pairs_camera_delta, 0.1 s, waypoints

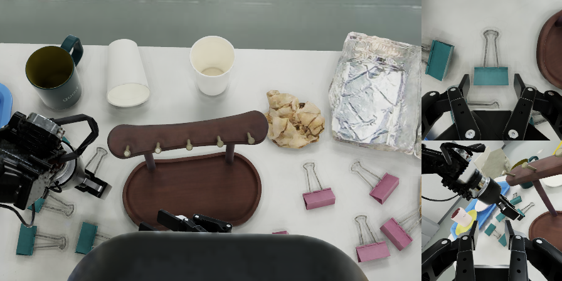R -79 121 986, -82 -39 41, 54 -31 78, 41. L -222 67 1180, 8 20 98, 88 44 -17, 67. Camera 1149, 0 -35 -94

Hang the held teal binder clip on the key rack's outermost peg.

R: position x=+0 y=+0 z=+0 rotation rx=+0.1 ry=+0.1 rz=-0.1 grip=-1 | L: position x=+0 y=+2 z=+0 rotation rx=+0.1 ry=-0.7 rz=-0.4 grip=+1
